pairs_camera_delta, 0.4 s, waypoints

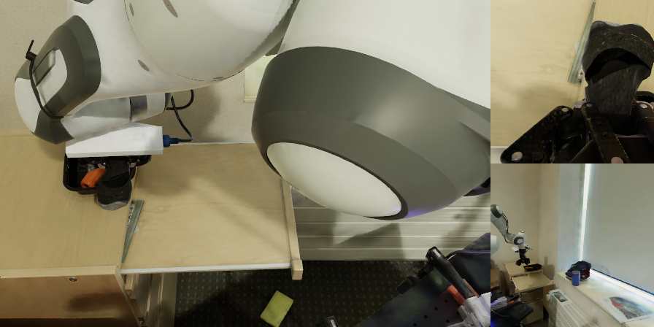R -234 11 794, -15 65 74, -97 3 -23, 29. Camera 741, 0 -66 -75

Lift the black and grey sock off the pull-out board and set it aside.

position x=-46 y=+38 z=-33 rotation rx=+5.5 ry=-29.7 rz=-26.0 grip=-29
